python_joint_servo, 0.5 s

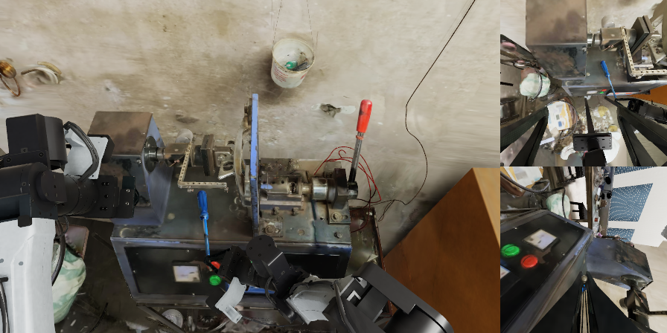R joints 47 100 30 44 -23 -102, 231 114 73, 27 87 -41, 10 40 91, 6. L joints 13 77 98 -85 6 12, 272 275 309, 45 -1 -89, -1 -100 1, 98. Camera -5 -10 861, 53 5 -85, 5 -100 -3
right.servo_j([0.818, 1.745, 0.519, 0.760, -0.400, -1.788])
right.gripper.move(0.006)
left.servo_j([0.233, 1.348, 1.707, -1.479, 0.113, 0.216])
left.gripper.move(0.098)

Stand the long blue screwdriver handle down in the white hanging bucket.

right.servo_j([0.883, 1.247, 0.481, 0.322, -0.365, -1.385])
right.gripper.move(0.000)
